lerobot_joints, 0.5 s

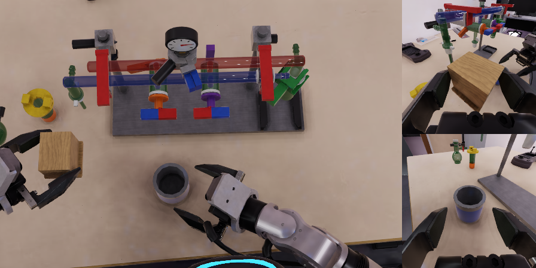R joints -21 -34 34 -32 32 36 9, 243 35 60, 46 81 -35, 87 -50 -1, 73. L joints -8 71 15 5 -56 13 -63, 288 221 168, 56 -79 -26, -81 -59 2, 71. Camera 82 29 927, 28 -2 -96, -6 -100 0
{"right_j1.pos": -20.9, "right_j2.pos": -34.1, "right_j3.pos": 34.3, "right_j4.pos": -32.0, "right_j5.pos": 31.5, "right_j6.pos": 35.9, "right_j7.pos": 8.5, "right_grip.pos": 90, "left_j1.pos": -7.5, "left_j2.pos": 70.8, "left_j3.pos": 14.8, "left_j4.pos": 4.8, "left_j5.pos": -56.3, "left_j6.pos": 13.3, "left_j7.pos": -62.7, "left_grip.pos": 86}

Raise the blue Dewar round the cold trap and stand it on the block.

{"right_j1.pos": -21.2, "right_j2.pos": -34.1, "right_j3.pos": 34.5, "right_j4.pos": -32.0, "right_j5.pos": 31.4, "right_j6.pos": 35.7, "right_j7.pos": 8.7, "right_grip.pos": 90, "left_j1.pos": -7.4, "left_j2.pos": 71.8, "left_j3.pos": 15.3, "left_j4.pos": 5.7, "left_j5.pos": -56.2, "left_j6.pos": 13.4, "left_j7.pos": -62.9, "left_grip.pos": 36}
